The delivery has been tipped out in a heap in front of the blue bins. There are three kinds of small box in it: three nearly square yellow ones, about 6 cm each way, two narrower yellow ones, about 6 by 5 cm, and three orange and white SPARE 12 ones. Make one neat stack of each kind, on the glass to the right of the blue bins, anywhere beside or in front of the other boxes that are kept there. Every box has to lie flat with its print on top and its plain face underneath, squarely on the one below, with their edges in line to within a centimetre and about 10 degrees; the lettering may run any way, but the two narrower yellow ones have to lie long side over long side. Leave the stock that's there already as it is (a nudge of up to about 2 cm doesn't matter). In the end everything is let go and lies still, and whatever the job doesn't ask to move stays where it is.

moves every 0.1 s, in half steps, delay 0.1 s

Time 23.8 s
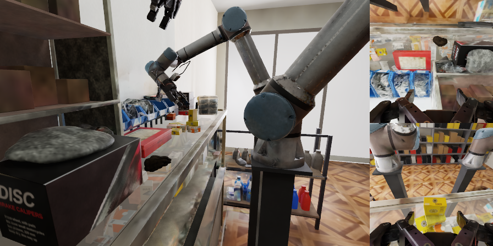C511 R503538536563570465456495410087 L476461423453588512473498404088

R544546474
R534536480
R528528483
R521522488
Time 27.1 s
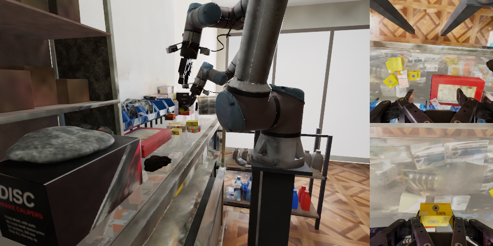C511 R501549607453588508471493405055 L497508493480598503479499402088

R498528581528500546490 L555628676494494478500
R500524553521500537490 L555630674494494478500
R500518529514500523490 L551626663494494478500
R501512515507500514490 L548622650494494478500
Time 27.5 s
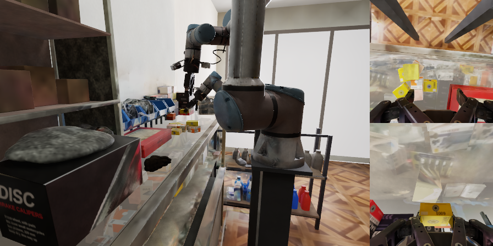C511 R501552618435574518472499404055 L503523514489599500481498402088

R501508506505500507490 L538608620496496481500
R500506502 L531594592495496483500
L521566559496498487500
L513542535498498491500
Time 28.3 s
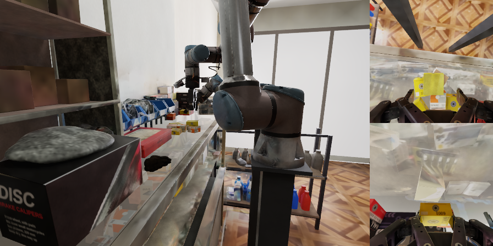C511 R501554620432571520472501404055 L509541532500600497483497401088

hold
hold
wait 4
R502514500 L500520498
R502530498498500502490 L502542498
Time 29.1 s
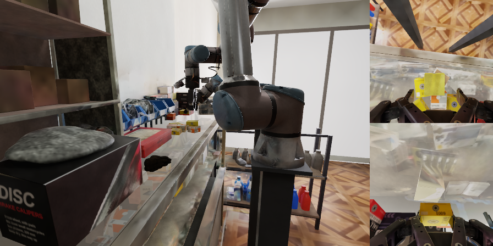C511 R501554620432571520472500404055 L510541533500600497483497401088

R504544499 L503568496
R505552497 L501586494
R502548498 L501582494
R502542498 L501574496
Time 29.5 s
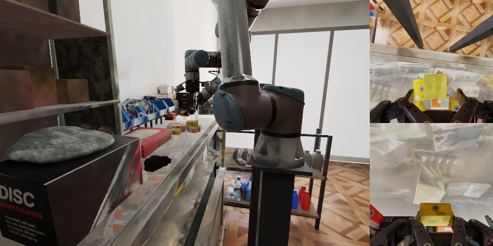C511 R501559620432570520472499404055 L510549533500600497483497401088

R502534498 L501560496
R502528500 L501548496
R500520500500498500524 L501540496
R500514502500498500524 L501532496
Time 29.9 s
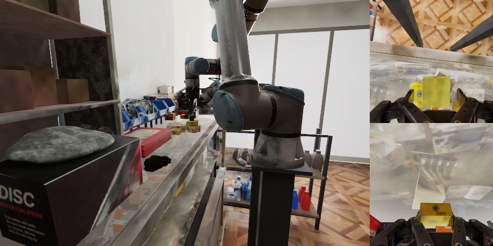C511 R501562619432570519472499404055 L510555532500600497483497401088

R500508502500500500524 L500524498500500500460
R500506502500500500524 L500514498500500500460
R500504500500500500523 L500508498500500500460
R500504500500500500505 L500506498
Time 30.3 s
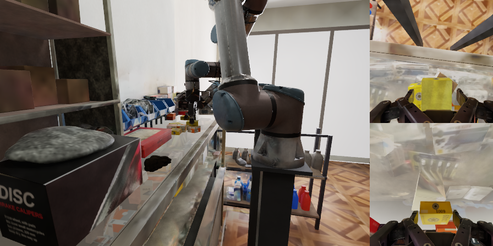C511 R501563619432570519472499404079 L510558532500600498483498401076

L500504498500500500460
L500502498500500500460
L500502498500500500460
L500502498500500500460
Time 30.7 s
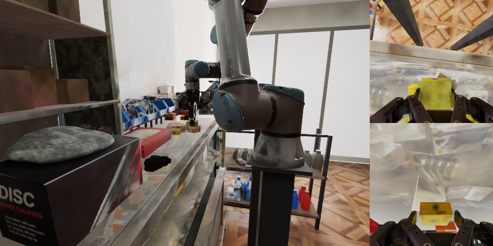C511 R501564619432570519472499404079 L510558532500600498483498401061

L500500498500500500460
R515484497 L500480500
R530468492 L500460500
R536456485494488499508 L499442506518490502490
R535450476486478497508 L495428515538480501490
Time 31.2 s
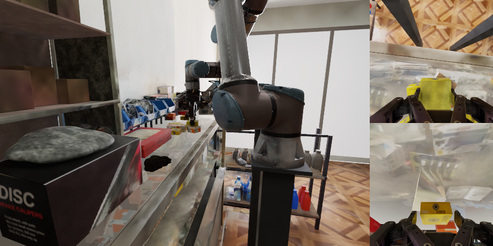C511 R503562619432571519472499404079 L510557532500600497484497401061

R525446466478466498508 L493418525561468500490
R517444456472458497508 L489410533578460499490
R510438447470452498500 L488402538587456495490
R505434442467448500500 L488396542594454490490
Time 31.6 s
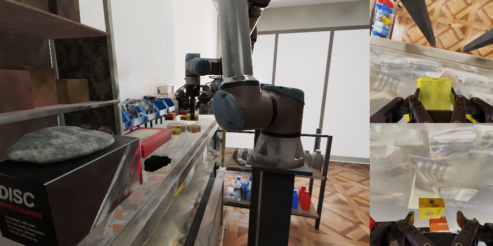C511 R506556615432573502487490401087 L509547535499597523497523403061

R503428435465446501500 L487392544595454484490
R499424431463444501500 L485388546598456481490
R497416424461440502500 L485386546598460477490
R495412420460438504500 L485384546599462473490
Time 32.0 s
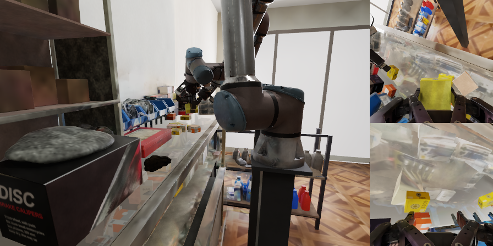C511 R506548607435572475510476404087 L508535541497581559517558421061

R495404413456434506500 L487386544598466468490
R494398405454432507500 L487384544598470466490
R494390397449428510500 L487384544597474462490
R493384391445424512500 L488386542597478462490
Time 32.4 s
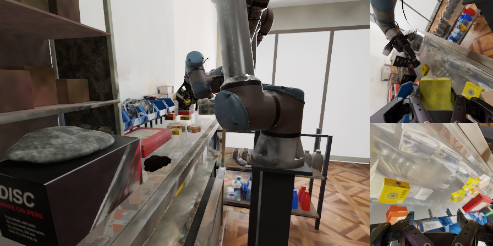C511 R506537597444563446536459416087 L506522547495551586536581454061

R493378382440420515500 L488394538591484463490
R491370378436418516500 L491402537587488464490
R490368374431416519500 L492420529571494469490
R491366372429416521500 L495436524558496475490
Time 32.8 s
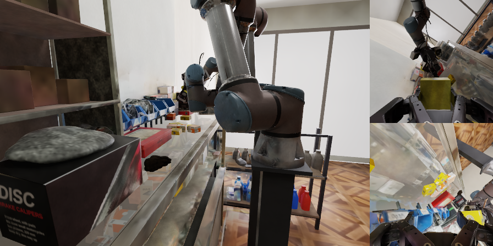C511 R505525585462546420559446441087 L505511552493521597550586485061

R493376380429422521500 L497456514540498483490
R493388391431428519500 L496472507524500491490
R497410412442442515500 L499484506513500494490
R497432430451452513500 L499490504507500497490
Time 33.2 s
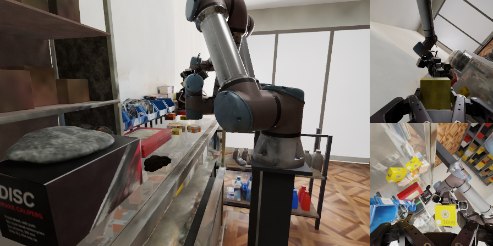C511 R504509569493514401579440486087 L504505554493502600557582502061

R499454455467468510500 L500494502
R500472471478480506500 L500494502
R499484485489490504500 L498496502
R500492492494496501500
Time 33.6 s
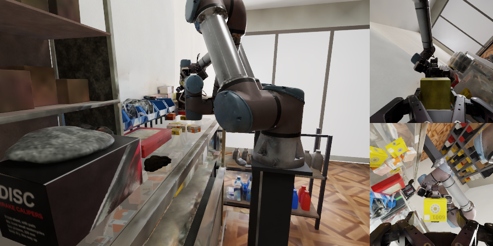C511 R504505564505502400581442503087 L504504554493501600558582503061

R501496496
hold
hold
hold
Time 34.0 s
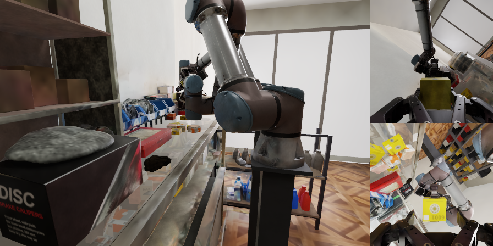C511 R504504563506500400581442505087 L504504555493501600557582503061

hold
R501500484
R501500465
R503498444
R502498429
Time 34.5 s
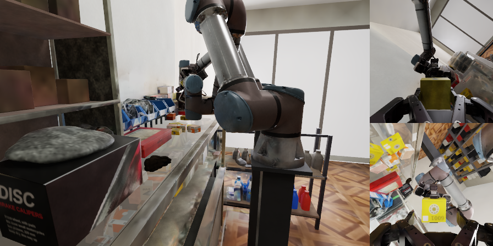C511 R504504561506499400581442506087 L504504555493501600557582503061

R503498431
R504498438
R503498452
R503500464
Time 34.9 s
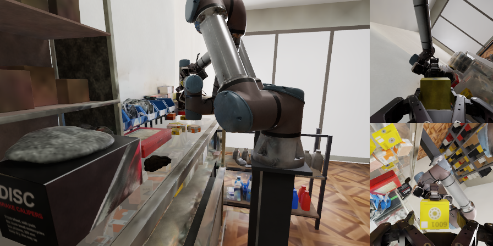C511 R504504553506499400581442505087 L504504555493501600557582503061

R501500476500500500460
R501500486500500500460
R500500492500500500460
hold
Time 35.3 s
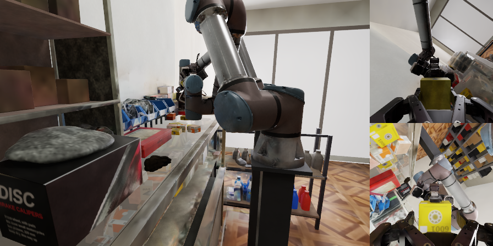C511 R504504550506499400581442506081 L504504554493501600557582503061

R500498498500500500460
R500498498500500500460
R502498498500500500460
R502498498500500500460
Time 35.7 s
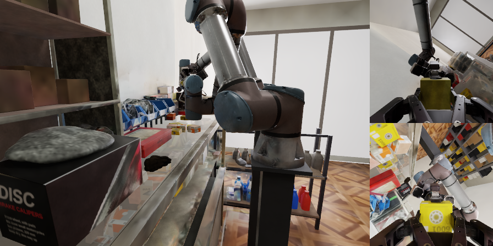C511 R504504550506499400581442505058 L504504554493501600557582503061

R502498498500500500460 L500500500500500500522
L500500500500500500522
L500500500500500500522
L500500500500500500522
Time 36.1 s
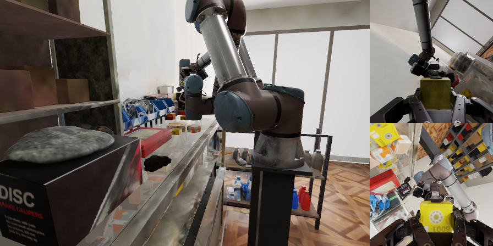C511 R504504550506499400581442505058 L504504554493501600557582503061

R500498520 L500502500500500500521
R498500540
R496512571522500504490 L495516515488500508494
R494524593541500510490 L490530531479498514494
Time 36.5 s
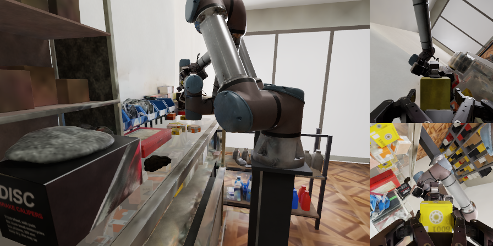C511 R504503552506500400582442505058 L504504554493501600557582503082

R493548617564498515490 L484560550458500528494
R494566635584498519490 L479582565441502539490
R494584654596496521490 L481606564425508550500
R494596666604494522490 L484620558415514557500
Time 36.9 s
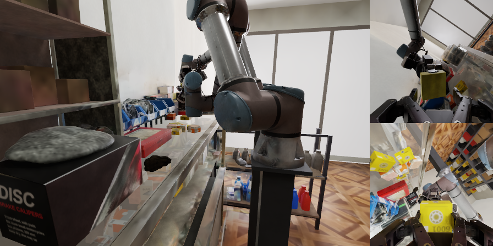C511 R504509564507522403585447494058 L502510560492515599549587491076

R492604674608492523490 L492626539411524560500
R491610678608492523490 L500628520407532559500
R491612678608490521490 L509624496407542557505
R493614678608488521490 L515618474408548555505
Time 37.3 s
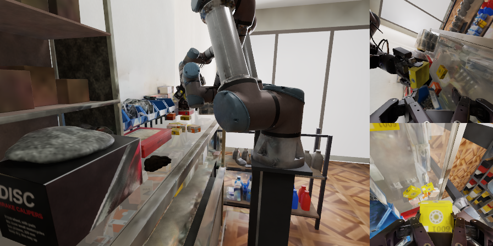C511 R503522583506562422590462477058 L501526565492548587525586455072

R494614674609488517490 L522606449408556551505
R493614670609486517490 L528596432409560547505
R493606649603486514490 L532582409412566542500
R494598633595486513490 L535572393413570536500
